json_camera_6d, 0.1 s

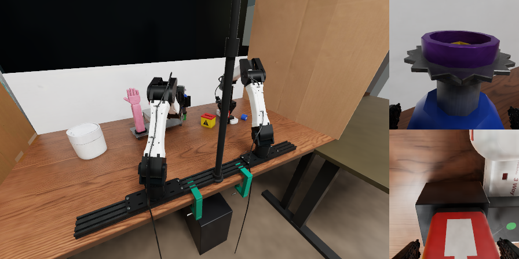R 216 -106 1071, 1 88 48, 89 -23 39, 57. L -77 -214 1026, 16 -52 84, 99 9 -14, 76. Camera 528, 0 -86 -51
{"right": {"position": [0.216, -0.106, 1.071], "rotation": [-0.451, -0.422, 0.787, 0.892, -0.226, 0.390], "gripper": 0.057}, "left": {"position": [-0.077, -0.214, 1.026], "rotation": [-0.001, -0.848, -0.530, 0.986, 0.086, -0.140], "gripper": 0.076}}

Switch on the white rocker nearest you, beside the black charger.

{"right": {"position": [0.215, -0.116, 1.068], "rotation": [-0.452, -0.445, 0.773, 0.892, -0.232, 0.388], "gripper": 0.058}, "left": {"position": [-0.077, -0.208, 1.028], "rotation": [0.007, -0.860, -0.510, 0.986, 0.090, -0.138], "gripper": 0.076}}
